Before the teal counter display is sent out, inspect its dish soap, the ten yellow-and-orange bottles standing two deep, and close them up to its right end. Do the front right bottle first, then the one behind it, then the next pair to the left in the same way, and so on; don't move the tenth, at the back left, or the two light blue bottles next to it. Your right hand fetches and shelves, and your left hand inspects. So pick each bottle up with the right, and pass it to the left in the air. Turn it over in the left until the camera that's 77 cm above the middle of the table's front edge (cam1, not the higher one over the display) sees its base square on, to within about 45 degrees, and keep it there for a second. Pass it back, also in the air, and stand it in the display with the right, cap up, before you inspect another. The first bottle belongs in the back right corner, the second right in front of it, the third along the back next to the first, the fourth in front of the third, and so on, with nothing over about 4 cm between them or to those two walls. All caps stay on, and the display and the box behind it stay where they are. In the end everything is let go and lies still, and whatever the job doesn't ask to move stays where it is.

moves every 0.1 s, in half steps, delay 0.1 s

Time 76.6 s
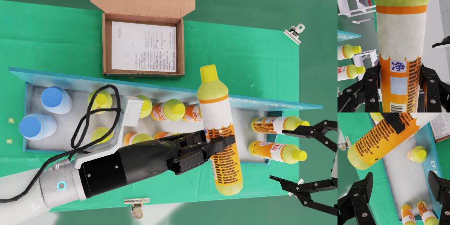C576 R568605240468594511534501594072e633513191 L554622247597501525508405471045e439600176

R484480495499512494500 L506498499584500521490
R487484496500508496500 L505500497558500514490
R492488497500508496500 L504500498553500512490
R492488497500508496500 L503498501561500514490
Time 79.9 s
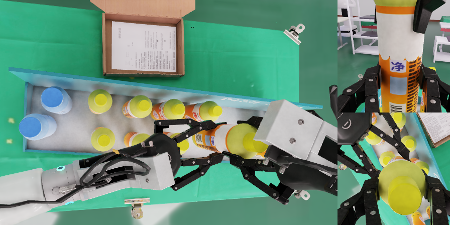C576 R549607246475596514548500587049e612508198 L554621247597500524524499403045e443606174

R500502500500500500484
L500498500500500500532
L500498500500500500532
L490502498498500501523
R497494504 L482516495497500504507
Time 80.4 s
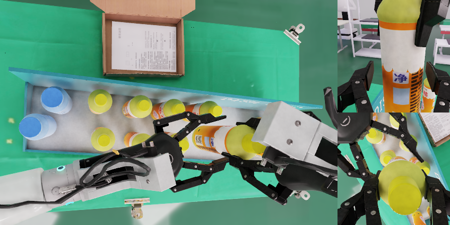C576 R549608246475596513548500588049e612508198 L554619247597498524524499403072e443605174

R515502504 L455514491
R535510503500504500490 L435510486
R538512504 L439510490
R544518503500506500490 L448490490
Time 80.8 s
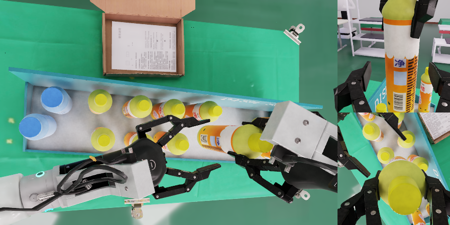C576 R553609246476596514549500587049e615509198 L546619245597499524524499403075e440603172

R553526503 L450468489
R564528502499506498490e551526495 L446458491
R562530507500508500490 L465482497
R558536505498508501490 L485504501
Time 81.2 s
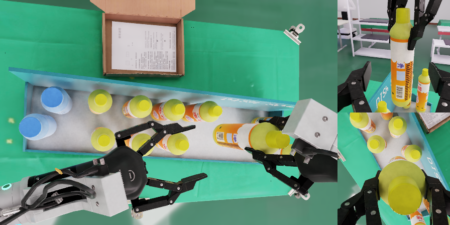C576 R564614247478596515552499585049e624512197 L538611243597499524524499403075e434599170

R563540505498508501490 L497512499
R538524504 L497512499
R536526505501504502490 L497512499
R543536510501504502490 L496512500
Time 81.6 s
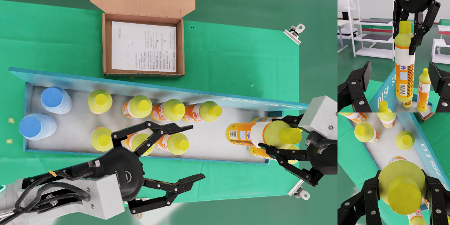C576 R574621248478596515556500583049e632517195 L537610243597499524524499403075e433598169

R560546508498508501490 L497510499
R536528505 L500506500
R531530505500504500490 L500504500
R538542510500504500490
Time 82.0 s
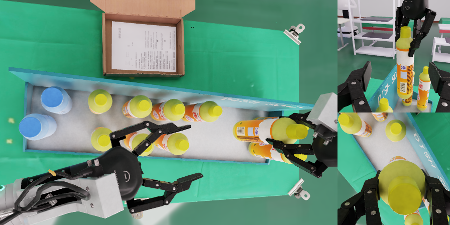C576 R583628249478596516559500581049e638521194 L536612243597500524524499403075e433598169

R553554507500506500490
R533534504
R529534504498504501490
R535544507500506500490
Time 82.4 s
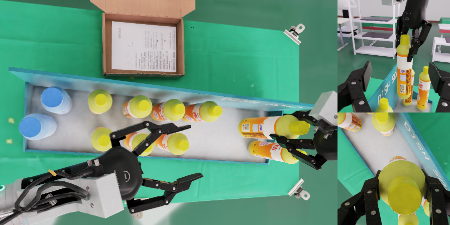C576 R591636251479596516561500579048e642526192 L536612243597500524524499403075e433598169

R547558505500508500490
R529536499
R525538501498506501490
R530550505501506502490
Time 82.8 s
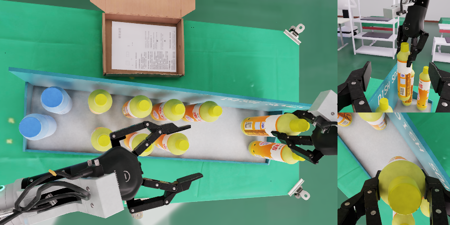C576 R598644252480596517564500577048e646531192 L536612243597500524524499403075e433598169

R543564501500508500490
R527540496 Le494490501
R519542497499504503490 Le494490501
R521554505502506504490e517542494 L496494506
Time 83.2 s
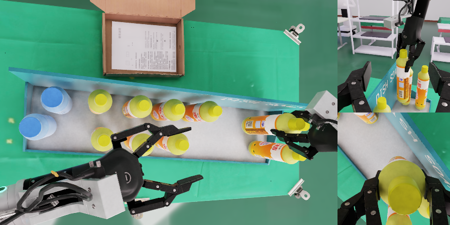C576 R604654252480596518567500574048e649537191 L537613242597500524524499403075e433598169

R531570500501510502490 L499496503
R520568495501508502490
R509560496
R504550496501504502490
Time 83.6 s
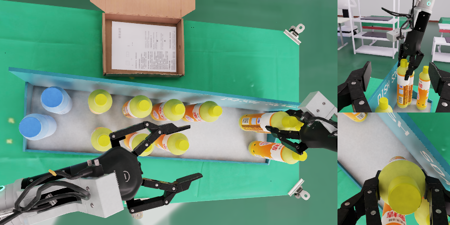C576 R608666253480596521571500571048e652544189 L536612243597500524524499403075e433597169

R505540497
R501532497
R499526498
R498520501
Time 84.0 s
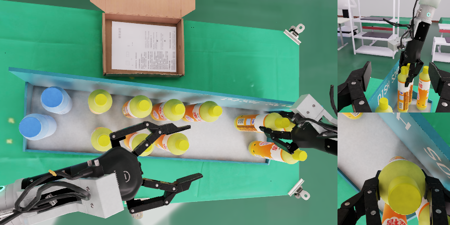C576 R609674253480596522572500569048e652548190 L536612243597500524524499403075e432597169

R497518499
R496516500
R497516499
R497516499
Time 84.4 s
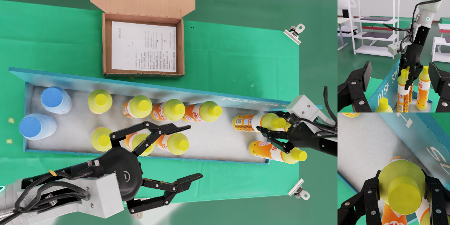C576 R609677253480596521572500569048e652550190 L536612243597500524524499403075e432597169

R498512501
R496506500
R497502499
hold
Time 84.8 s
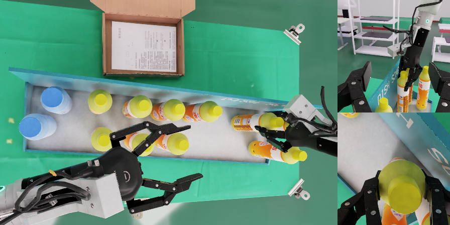C576 R609679253480595522572500569048e651551190 L536612243597500524524499403075e432597169

hold
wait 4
R499502498498500501518
R499500498498500501518
R501496497500502500514
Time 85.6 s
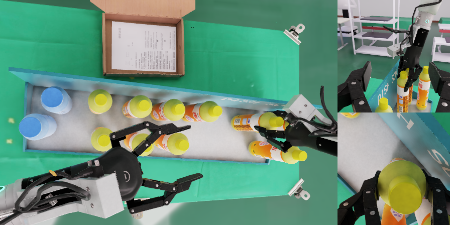C576 R609679253479595521572500569056e651551191 L536612243597500524524499403075e432597169

R500490500
R504472500
R510458497
R516434496504492504500
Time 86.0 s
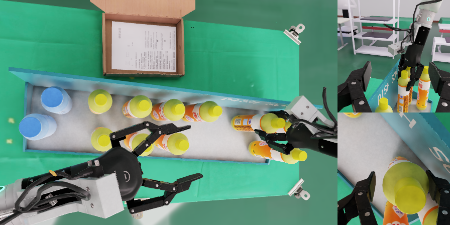C576 R609676252480596521572500569065e653550189 L536612243597500524524499403075e432597169

R522416496509482509500
R521430503516488519500
R514452506520494526500
R508476503521502528500
